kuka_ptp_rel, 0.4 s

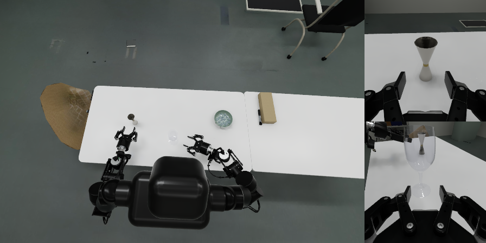R joints 3 -29 55 94 25 0 -33, 311 -70 103, 39 85 -36, 91 -41 2, 60. L joints 22 11 -85 -98 -26 5 -1, 388 320 95, 94 -5 -34, -5 -100 0, 67. Camera 42 -32 1212, 34 0 -94, 4 -100 2

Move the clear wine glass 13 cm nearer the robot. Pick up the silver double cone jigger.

R: PTP_REL {A1 4.27, A2 5.34, A3 -8.38, A4 -7.09, A5 -1.46, A6 2.94, A7 5.88}
R: GRIP(59.9)
L: PTP_REL {A1 -5.02, A2 -1.58, A3 1.50, A4 8.80, A5 1.07, A6 -3.66, A7 1.11}
L: GRIP(66.7)
